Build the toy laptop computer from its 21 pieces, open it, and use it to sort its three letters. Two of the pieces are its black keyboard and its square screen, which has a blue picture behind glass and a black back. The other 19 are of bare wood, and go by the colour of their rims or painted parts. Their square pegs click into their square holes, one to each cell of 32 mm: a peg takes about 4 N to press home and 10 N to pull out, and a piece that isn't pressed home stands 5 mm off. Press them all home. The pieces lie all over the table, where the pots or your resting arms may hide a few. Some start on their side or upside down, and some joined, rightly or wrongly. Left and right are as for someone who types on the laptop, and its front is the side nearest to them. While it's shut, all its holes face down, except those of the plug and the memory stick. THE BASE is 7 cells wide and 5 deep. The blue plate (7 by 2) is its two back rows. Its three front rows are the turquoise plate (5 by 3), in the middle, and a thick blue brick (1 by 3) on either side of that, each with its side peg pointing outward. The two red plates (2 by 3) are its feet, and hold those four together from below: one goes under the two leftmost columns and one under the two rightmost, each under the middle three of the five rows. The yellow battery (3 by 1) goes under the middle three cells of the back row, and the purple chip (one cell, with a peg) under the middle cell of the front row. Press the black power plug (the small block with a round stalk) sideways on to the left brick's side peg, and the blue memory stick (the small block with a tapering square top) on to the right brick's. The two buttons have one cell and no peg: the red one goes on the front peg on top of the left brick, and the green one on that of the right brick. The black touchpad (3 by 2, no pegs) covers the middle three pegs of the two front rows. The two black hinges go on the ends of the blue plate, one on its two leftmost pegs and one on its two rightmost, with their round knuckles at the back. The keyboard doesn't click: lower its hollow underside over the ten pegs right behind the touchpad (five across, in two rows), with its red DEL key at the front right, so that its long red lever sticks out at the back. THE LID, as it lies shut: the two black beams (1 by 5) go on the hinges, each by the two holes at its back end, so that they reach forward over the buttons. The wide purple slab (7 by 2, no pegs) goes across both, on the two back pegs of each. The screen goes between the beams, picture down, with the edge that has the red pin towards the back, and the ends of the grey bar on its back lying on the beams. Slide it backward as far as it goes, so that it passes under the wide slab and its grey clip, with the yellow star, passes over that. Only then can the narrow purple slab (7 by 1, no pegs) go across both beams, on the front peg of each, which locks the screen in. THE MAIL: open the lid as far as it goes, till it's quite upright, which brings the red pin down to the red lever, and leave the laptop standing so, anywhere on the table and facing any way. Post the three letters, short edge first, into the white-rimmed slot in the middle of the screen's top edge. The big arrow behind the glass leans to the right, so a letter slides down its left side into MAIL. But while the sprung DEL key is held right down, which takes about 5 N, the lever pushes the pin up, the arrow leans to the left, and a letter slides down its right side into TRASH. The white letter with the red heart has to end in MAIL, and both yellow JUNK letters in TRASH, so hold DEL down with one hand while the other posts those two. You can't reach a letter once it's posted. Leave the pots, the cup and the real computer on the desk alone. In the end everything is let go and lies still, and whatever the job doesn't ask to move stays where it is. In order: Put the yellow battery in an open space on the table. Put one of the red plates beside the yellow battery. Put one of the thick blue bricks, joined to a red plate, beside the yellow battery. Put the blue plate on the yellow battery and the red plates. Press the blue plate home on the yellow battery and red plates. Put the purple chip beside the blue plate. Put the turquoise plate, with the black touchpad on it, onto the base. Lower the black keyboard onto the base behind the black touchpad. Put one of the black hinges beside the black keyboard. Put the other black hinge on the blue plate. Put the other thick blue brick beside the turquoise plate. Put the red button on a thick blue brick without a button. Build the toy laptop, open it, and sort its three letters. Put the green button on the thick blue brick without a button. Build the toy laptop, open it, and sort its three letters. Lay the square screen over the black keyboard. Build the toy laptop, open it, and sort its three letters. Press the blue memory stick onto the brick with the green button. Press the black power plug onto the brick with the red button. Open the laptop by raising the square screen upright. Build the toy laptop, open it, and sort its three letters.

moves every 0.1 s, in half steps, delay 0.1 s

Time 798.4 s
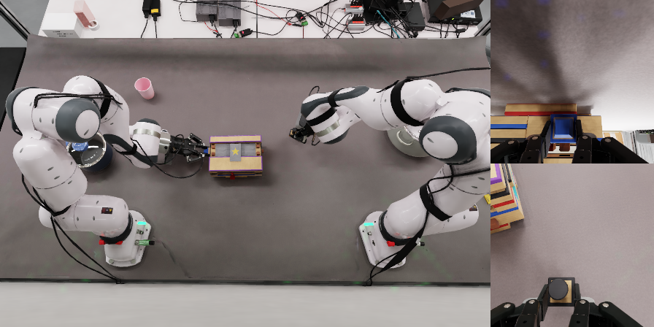C570 R548794391452586516535502594032e620653328 L456800371587549500499502600031e381655337

R452462534476538516490
R452474532472542516490
R454486528468544516490
R456494526466544516490
R456498526466546516490
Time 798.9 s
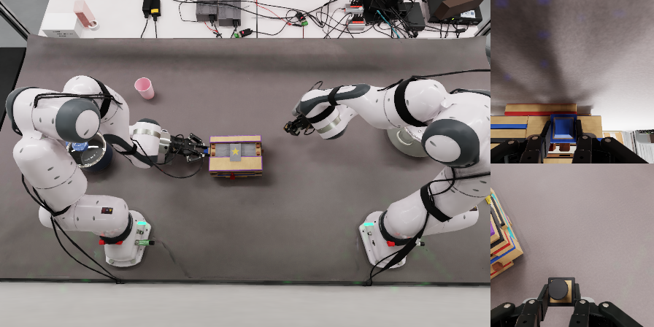C570 R540788395446583514555522580032e620652326 L456800371587549500499502600031e381655337

R458502524466546516490
R458506522464546514490
R458510520462546516490
R458512520462546516490
R460514518462546516490
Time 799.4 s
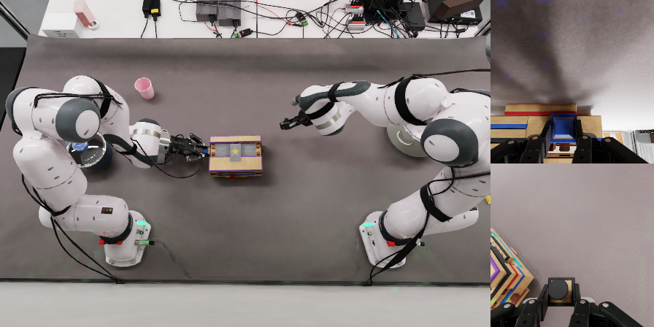C570 R536785395442580511570543556032e620652327 L456800371587549500499502600031e381655337

R462516518460546516490
R464516516460546516490
R466516514460546516490
R468516512458546514490
R470516510458546514490
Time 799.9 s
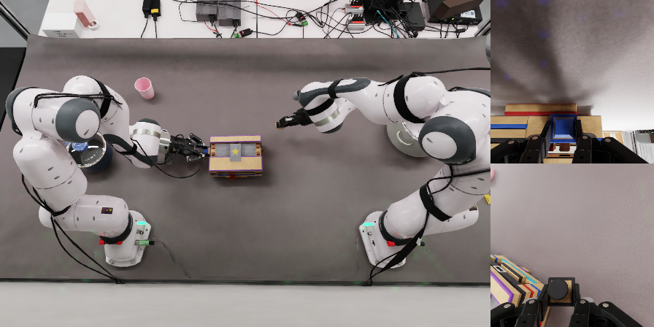C570 R532785395437577508576560525032e620653328 L456800371587549500499502600031e381655337

R472516508456546514490
R474516506456546514490
R478518504456546514490
R482518502456546514490
R484518500456544516490
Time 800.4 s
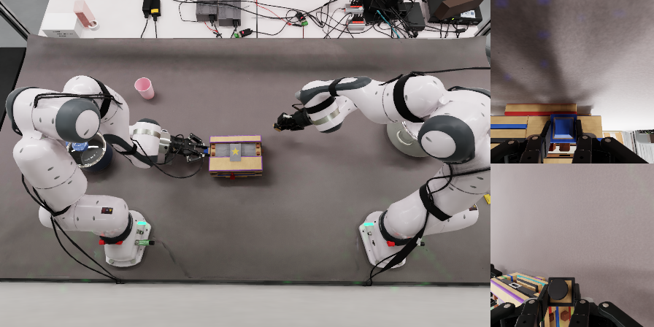C570 R529785392432573506573568489032e620653329 L456800371587549500499502600031e381655337

R488520498454544514490
R492520494454542514490
R496522488452542514490
R498522482452540512490
R502522476450540512490
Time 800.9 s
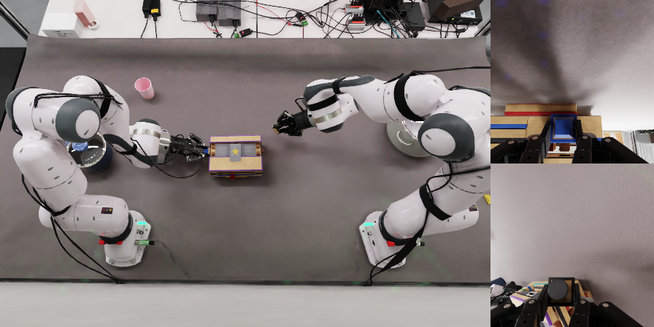C570 R528785390427568504559566455032e621654330 L456800371587549500499502600031e381655337

R502520474450540512490
R504520470450540512490
R506520468450538510490
R508518466448538510490
R510516464448536510490
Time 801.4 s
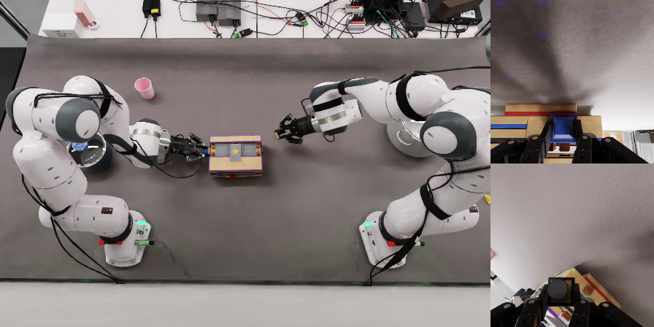C570 R529787384422563501542552426032e623653330 L456800371587549500499502600031e381655337

R510516462448536510490
R512516460448536510490
R514514458448536510490
R508516458446534510490
R502518460446532510490
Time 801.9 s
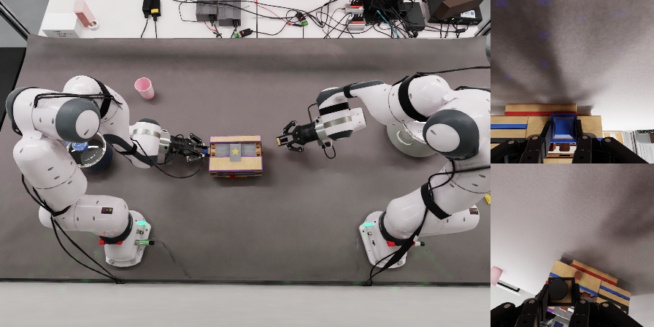C570 R531789376418557498522529407032e624654331 L456800371587549500499502600031e381655337

R484522472446532514490
R466526482448532516490
R454536492458526514490e490544558
R450546498468520508490
R452548506478514504490
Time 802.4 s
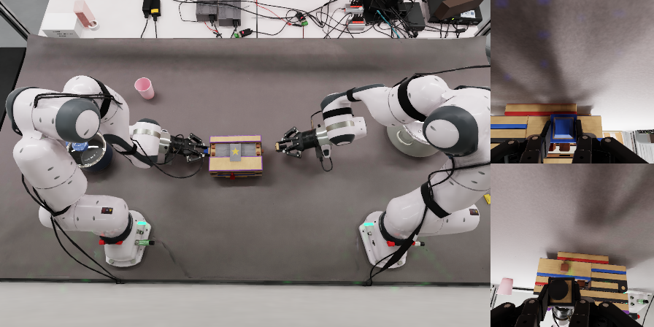C570 R528790371413549498506505400032e625656334 L456800371587549500499502600031e381655337

R456550510484510500490
R462548510490508498490
R470548512494506496490
R476548510496504494490
R480550510498504492490
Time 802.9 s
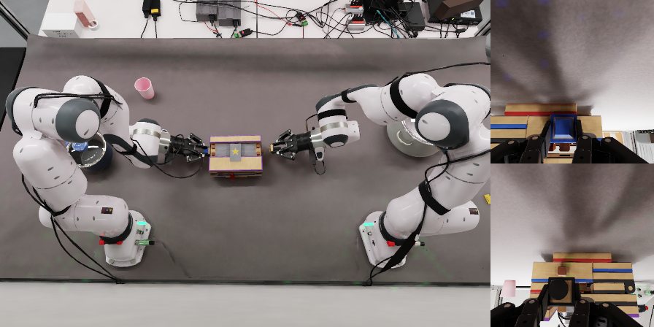C570 R522793371411546498503500400032e624660339 L456800371587549500499502600031e381655337

R482552508498504492490
R484550506498502490490
R488548506500502490490
R490546506500502490490
R492544506500502490490
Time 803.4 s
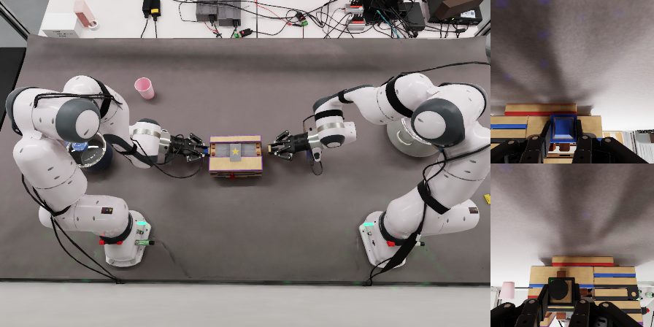C570 R520795371411546498503501400032e623661341 L456800371587549500499502600031e381655337

R494542506498504492490
R494540506498504492490
R496540506498504492490
R496538506498502492490
R496538506498502492490
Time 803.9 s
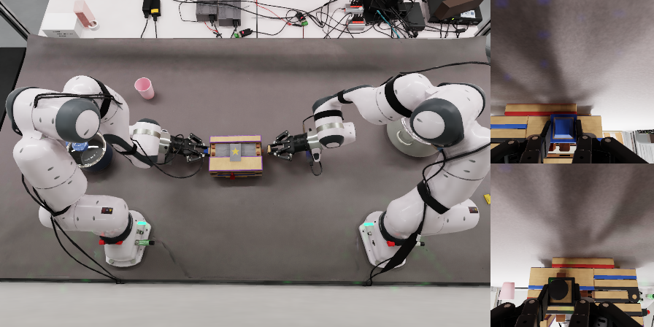C570 R520795371412547498503501400032e622662341 L456800371587549500499502600031e381655337

R496538506498502492490
R496538506498502492490
R494538506498502492490
R494538506498502492490
R494534504498502494490
R494530504498502494490
R496526506498502494490
R498524506498502494490
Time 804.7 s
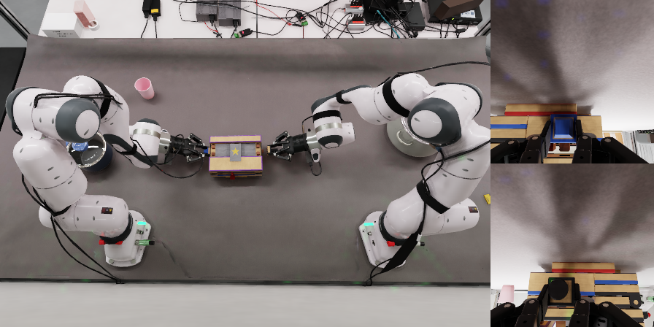C570 R520797371412548498503501400032e622663342 L456800371587549500499502600031e381655337

R498524504498502494490
R498524504
R498524502
R496522502
R496522502
R496522502
R498522504
R498522504
R496520504
R496518502
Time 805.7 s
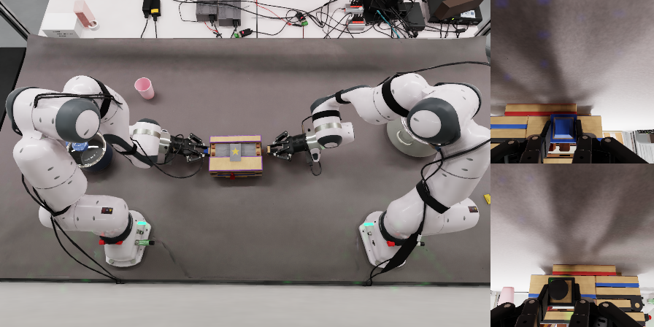C570 R520798371413549498503501400032e621663343 L456800371587549500499502600031e381655337

R498516502
R498516502
R498514504
R498514504
R498514504
R498514502
R498516502
R498514502
R498512502
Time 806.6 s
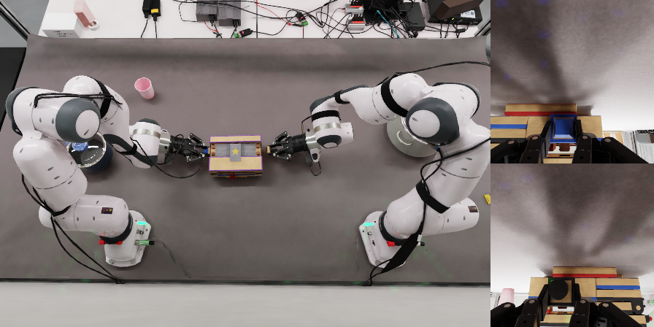C570 R520799371413549498503500400032e621664343 L456800371587549500499502600031e381655337

R498510502
R498508502
R498508502
R498508502
R500506502
R500506502
R500506502
R496506502
R492508504
R490508504
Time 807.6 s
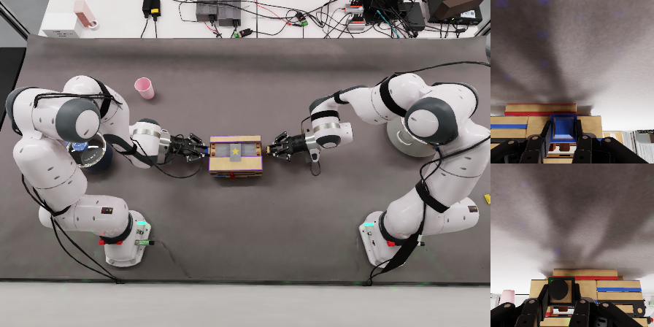C570 R520799372413550498502500400032e620664344 L456800371587549500499502600031e381655337

R490508502
R490506502
R492504500
R492504500
R494504500
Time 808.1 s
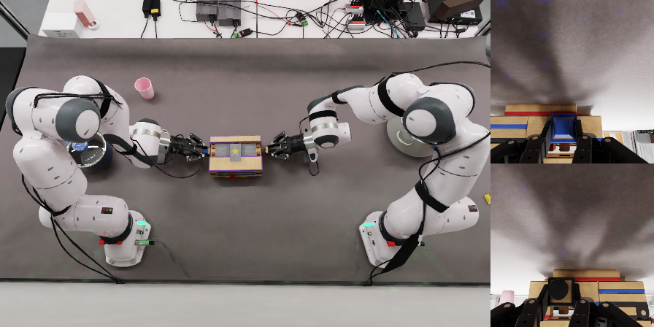C570 R518800372413550498502500400032e620665344 L456800371587549500499502600031e381655337

R496504500
R496504500
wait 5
R500498500
R500496502502498498490
R498494502
R498494502
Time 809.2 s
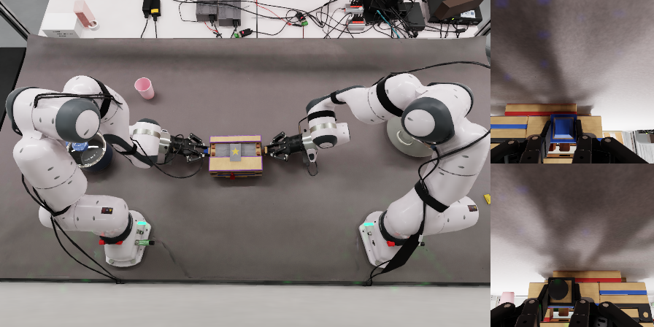C570 R517801372414550498502500400032e619666344 L456800371587549500499502600031e381655337

R496494500
R496494498
R496496498
R494496498
R494496498
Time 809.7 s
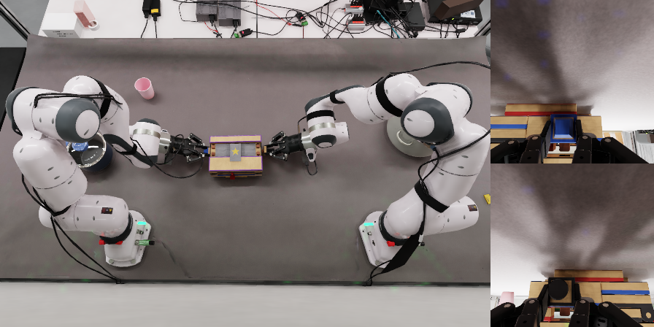C570 R516800373414551498502501400032e619666344 L456800371587549500499502600031e381655337

R492496498
R490496496
R490496496
R488496496
R488496494
R488496494
R488496494
R488494494
R488494494
R488494494
R488494494
R488494494
R488494494
R488494496
R488494494
R488494496
R488494494
R488494496
R494494492
R498494490498500502490
R498492490
R498492490
R498490488
R498490488
R496490488
R496488488
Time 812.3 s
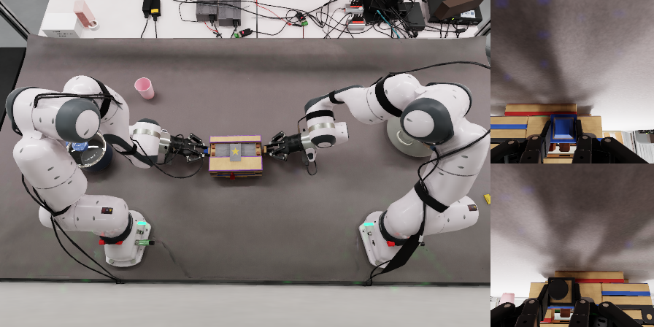C570 R516801373414551499502501400032e618666344 L456800371587549500499502600031e381655337

R494488488
R492488488
R490490490500500504490
R488490490
R488490490
R490492490
R490492490
R490492490
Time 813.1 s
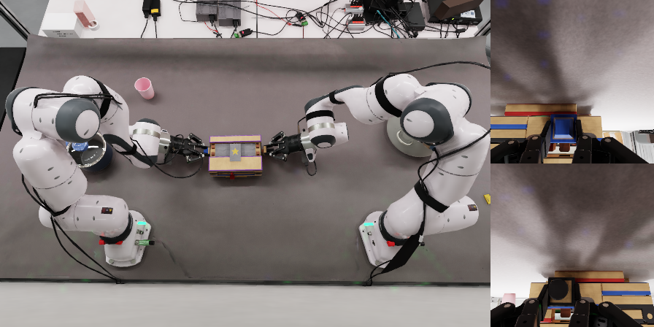C570 R516801373414551499501500400032e618666344 L455800371587549500499502600031e381655337

R490492490
R490492490
R490492490
R490492490
R490492490
R490492490
R490492490
R490492490
R490492490
R490492490
R490492490
R496490488
R502490486500496502490
R504490486
R506488486
R506488486
R504486486
R504486486
R500486488
R498486490
R496488490
R494490492
R494490492
R494492490
R494492490
R494492490
R494492490
R494492490
R494492490
R494492490
R494492490
R494492490
R494492492
R494492492
R494492492
R494492492
R494492492
R508492490
R520492488500498500490
R520492488
R524492490
R526490494
R526490496
R524490496500498502490
R522490496
R520490498
R518492498
R516492496
R512492496
R510494496
R508494496
R506494496
R504494496
R502494496
R500496496
R498496496
R496496496
R494496496
R492496496
R490496496
R490496496
R490496494
R490496494
R490496494
R490496494
R490496494
R490496494
R490496494
R490496494
R490496494
R490496494
R490496496
R490496496
R490496496
R490496496
R498496494
R506496492
R512496490
R518496490
R522496488500498500490
R524496488
R526494490
R530492496
R530492498
R530492498500498502490
R530492498
R530492498
R530492498
R530492498
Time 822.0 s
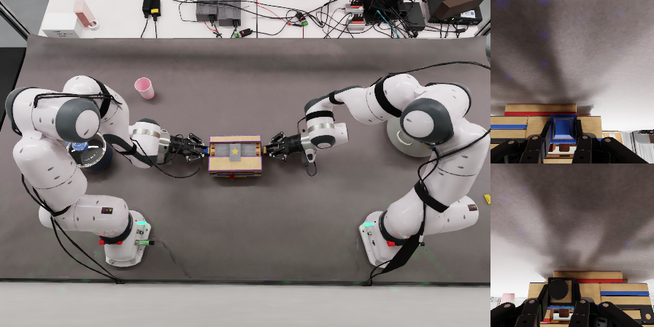C570 R516801372414551499502500400032e619665344 L455800371587549500499502600031e381655337

R530492500
R526492502
R516492502
R508494500
R502496498
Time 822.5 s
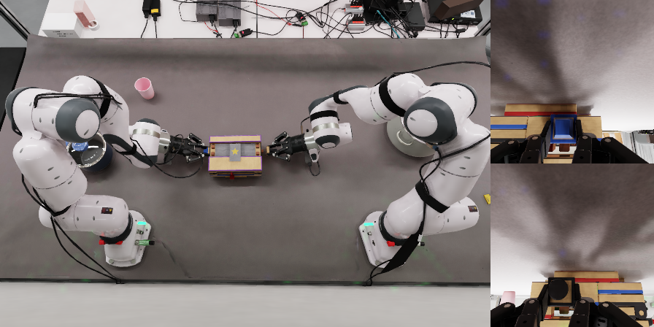C570 R520800372413550499502500400032e620665344 L455800371587549500499502600031e381655337

hold
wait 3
R496500498
R492498498
R490498498
R488498498
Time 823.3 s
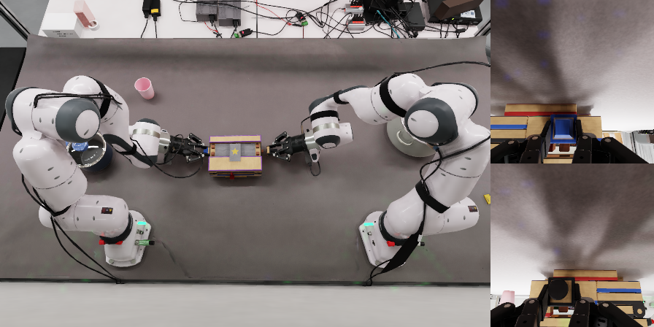C570 R519799371413550498502500400032e620664343 L455800371587549500499502600031e381655337

R488500500
R486502502
R486502504
R484504504
R484504506
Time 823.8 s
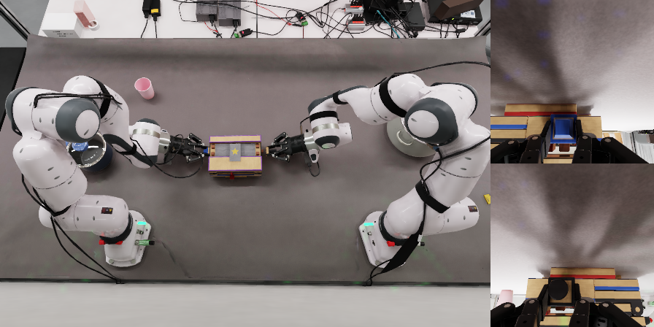C570 R519799371413550498503500400032e620664343 L455800371587549500499502600031e381655337

R482504506
R482504508
R480504510
R480506512
R480506512
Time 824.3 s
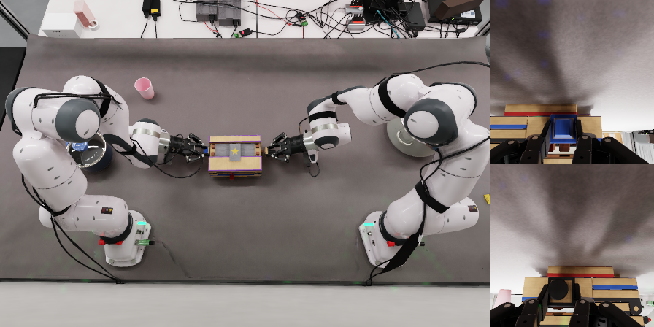C570 R517799370413550497504500400032e620664343 L455800371587549500499502600031e381655337

R480508512
R480510512
R482512512
R484512512500506496490
R486514512500506496490
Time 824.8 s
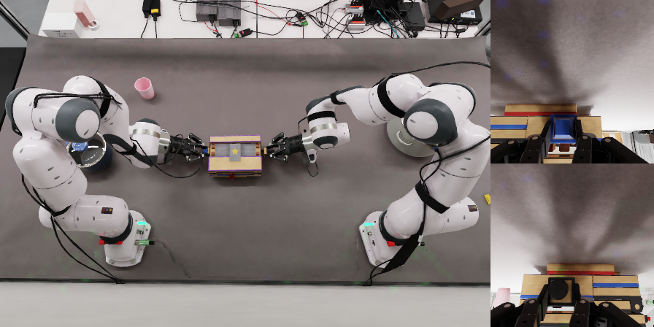C570 R516798370413549497504501400032e619664343 L455800371587549500499502600031e381655337

R488514512500506496490
R488514512500506496490
R488514514500506496490
R488514514500506496490
R488514512500506496490
R488514514500506496490
R488514514500506496490
R488514512500506496490
R488514514500506496490
R488514512500506496490
R488514514500506496490
R488514512500506496490
R494514512500506496490
R500516512498506496490
R506516512498506496490
R506516512498506496490
R508516514500506496490
R508516516500506496490
R508516516500506496490
R506514516500506498490
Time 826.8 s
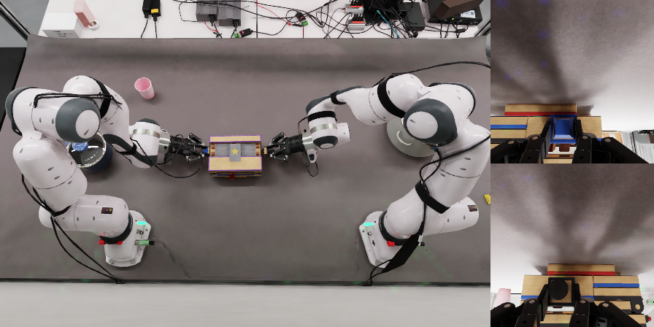C570 R517798370413549497504500400032e619664343 L455800371587549500499502600031e381655337

R506514514
R504514514
R504514512
R504514512
R504514512
R504514512
R504514512
R502514510
R500512508
R498510506
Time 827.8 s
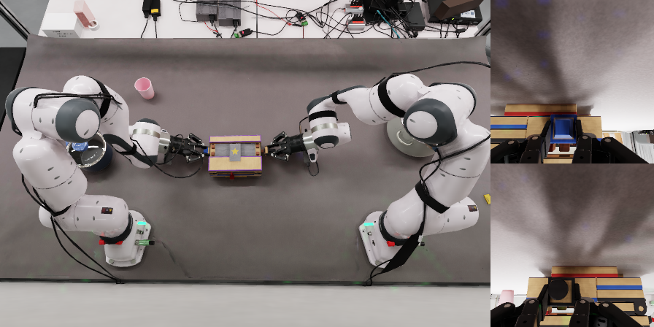C570 R518799371413550498502500400032e619664343 L455800371587549500499502600031e381655337

R496508504
R496508504
R496508504
R496508504
R496508504
R496508504
R496506504
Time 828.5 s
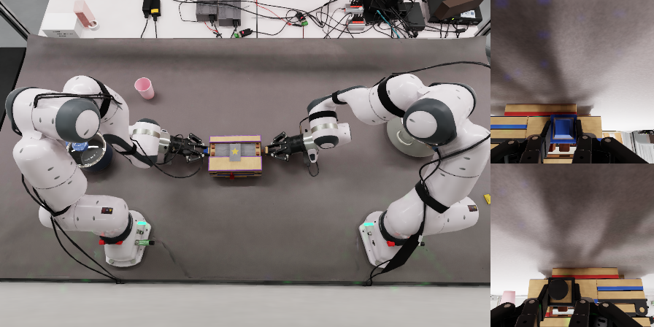C570 R518800371413550499501499400032e619664343 L455800371587549500499502600031e381655337

R494504504
R494502504
R494500504
R496498502
R496498502
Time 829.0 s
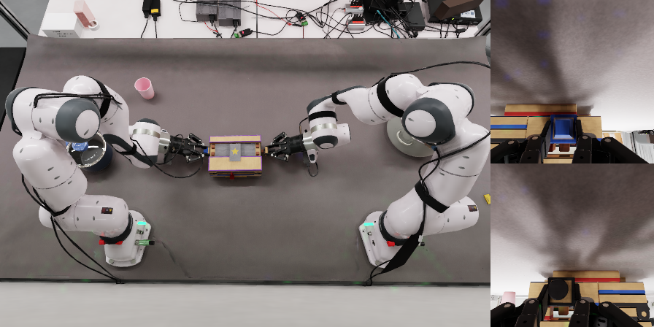C570 R518800372413550499501500400032e619665344 L455800371587549500499502600031e381655337

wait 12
R498500498
R496500496
R496500496
R496500494
R496500496
hold
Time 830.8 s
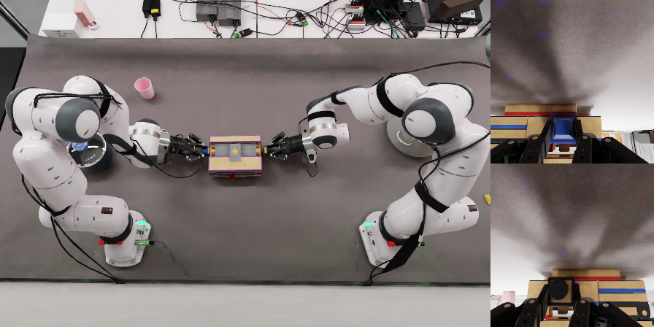C570 R517800371413550499501500400032e619665344 L455800371587549500499502600031e381655337

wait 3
R498500502
R498500504
R498500504
R498500504
R498502502
R496502502
